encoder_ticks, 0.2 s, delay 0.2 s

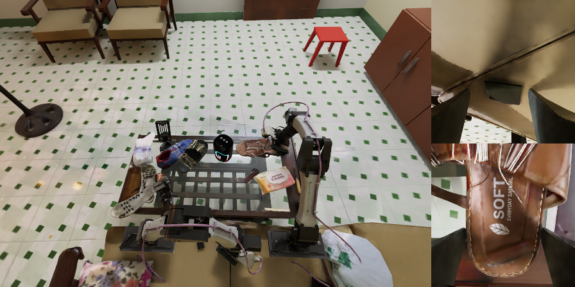R joints -2 141 119 -70 -25 -91, 466 -287 115, -2 43 -90, 100 -3 -3, 87. L joints -93 127 68 -31 0 32, 5 -18 15, 0 -1 -100, -82 57 -1, 68. Camera -134 7 1047, 55 3 -83, 4 -100 -2
2024,3647,3397,1249,1764,1017,87,994,3490,2820,1699,2046,2415,68

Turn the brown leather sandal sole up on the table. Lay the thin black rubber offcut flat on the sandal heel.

2024,3648,3397,1248,1764,1017,87,997,3488,2800,1704,2045,2395,67
